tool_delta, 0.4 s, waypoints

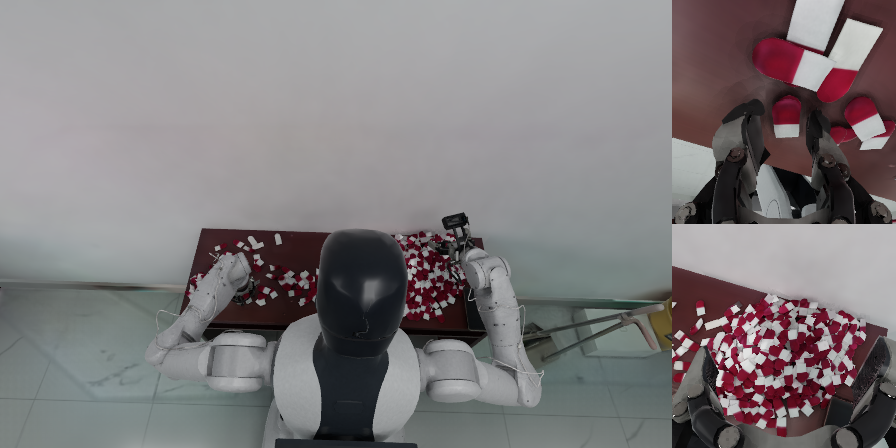R 394 1088 633, -21 57 79, 96 -3 27, 120. L -306 1388 535, 0 100 0, 86 0 52, 34. Camera 1403, 2 85 53, 100 -3 0

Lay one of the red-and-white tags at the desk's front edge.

L500500500500500500471
